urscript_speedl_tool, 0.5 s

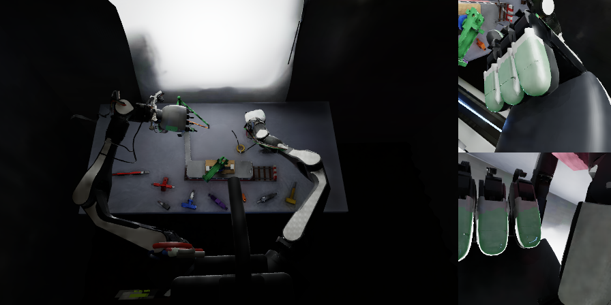R 131 1191 729, -49 87 0, 1 1 -100, 34, tips 30 95 69, 35 39 76, 15 70 -3, 30 67 -19, 44 66 -31. L -170 919 576, 10 96 28, 100 -9 -4, 84, tips 3 -131 86, 3 -22 91, 16 -80 19, 36 -79 13, 54 -79 7. Camera 1203, 2 89 46, 100 -2 0

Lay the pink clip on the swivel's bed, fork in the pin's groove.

speedl(in_tool([0.005, -0.001, 0.002, 0.00, 0.00, 0.00]), a=5) # right
rq_move(255) # right
set_thumb([0.002, -0.020, -0.005]) # right
set_index([0.001, 0.019, -0.007]) # right
set_middle([0.000, 0.000, 0.000]) # right
set_ring([0.000, 0.000, 0.000]) # right
set_little([0.000, 0.000, 0.000]) # right
speedl(in_tool([0.000, 0.000, 0.000, 0.00, 0.00, 0.00]), a=5) # left
rq_move(23) # left
set_thumb([0.000, 0.000, 0.000]) # left
set_index([0.000, 0.000, 0.000]) # left
set_middle([0.000, 0.000, 0.000]) # left
set_ring([0.000, 0.000, 0.000]) # left
set_little([0.000, 0.000, 0.000]) # left
